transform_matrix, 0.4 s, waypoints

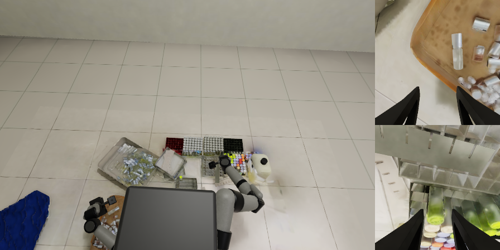R 464 -280 82, 6 -26 -96, 98 21 1, 34. L 141 485 123, 29 0 -96, -84 -48 -26, 45. Camera -159 -18 1471, 57 2 -82, 5 -100 2
right matrix: -0.200 0.978 0.063 0.464 0.943 0.210 -0.257 -0.280 -0.265 0.008 -0.964 0.082; gripper: 0.034
left matrix: 0.463 -0.836 0.294 0.141 -0.875 -0.485 -0.003 0.485 0.145 -0.256 -0.956 0.123; gripper: 0.045

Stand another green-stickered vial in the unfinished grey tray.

right matrix: -0.199 0.978 0.058 0.462 0.944 0.207 -0.255 -0.281 -0.262 0.004 -0.965 0.080; gripper: 0.016
left gripper: 0.044
